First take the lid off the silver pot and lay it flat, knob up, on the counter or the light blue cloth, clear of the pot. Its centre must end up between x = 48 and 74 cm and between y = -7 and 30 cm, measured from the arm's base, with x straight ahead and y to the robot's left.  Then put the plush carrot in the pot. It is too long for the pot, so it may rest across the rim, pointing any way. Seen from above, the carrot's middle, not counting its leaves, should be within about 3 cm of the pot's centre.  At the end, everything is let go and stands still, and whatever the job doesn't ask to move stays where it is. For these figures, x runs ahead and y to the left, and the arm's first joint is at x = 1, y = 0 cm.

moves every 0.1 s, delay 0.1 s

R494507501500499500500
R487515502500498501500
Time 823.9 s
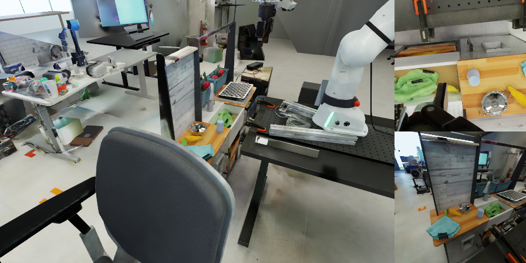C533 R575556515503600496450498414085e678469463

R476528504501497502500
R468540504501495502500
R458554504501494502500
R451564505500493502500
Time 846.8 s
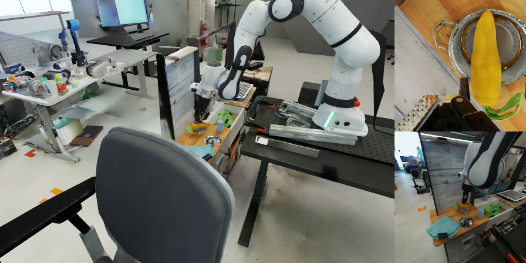C533 R502659526478597512544521413050e585513499

R513482494
R508490497
R504494498
R502495499
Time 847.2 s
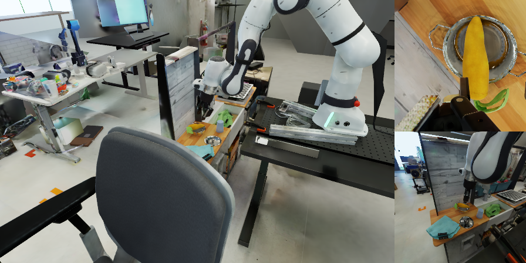C533 R506655524479597512545520413050e588507498

R500495499
R499494499
R499495499
R500497499
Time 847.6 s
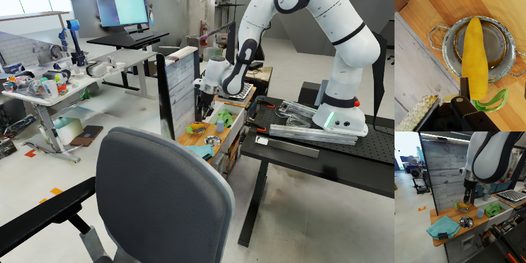C533 R506654524479597512544520413050e588506498

hold
hold
hold
hold
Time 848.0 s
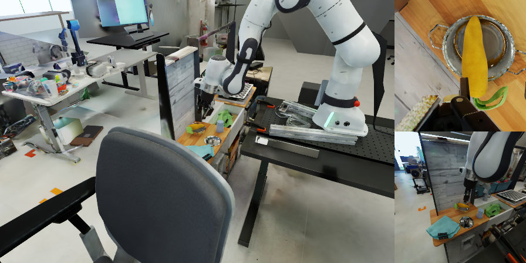C533 R506653524478597512543520412050e589505498

hold
hold
hold
hold
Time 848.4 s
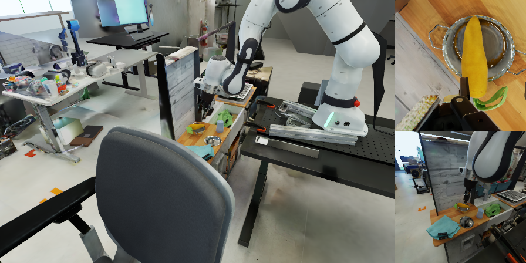C533 R506653524478597512543520412050e589505498

hold
hold
hold
hold
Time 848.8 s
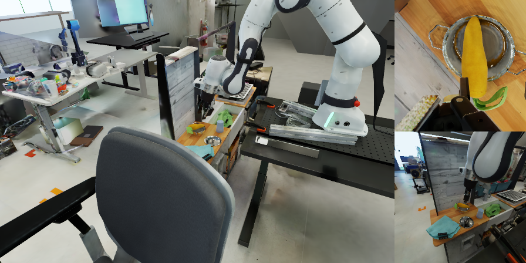C533 R506653524478597512543520412050e589505498

hold
hold
hold
hold
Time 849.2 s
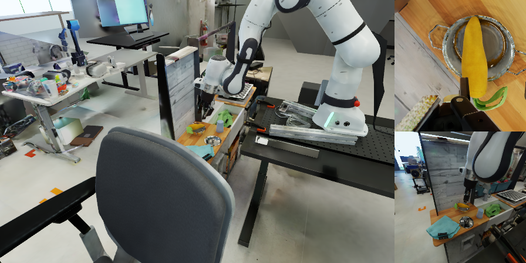C533 R506653524478597512543520412050e589505498

done
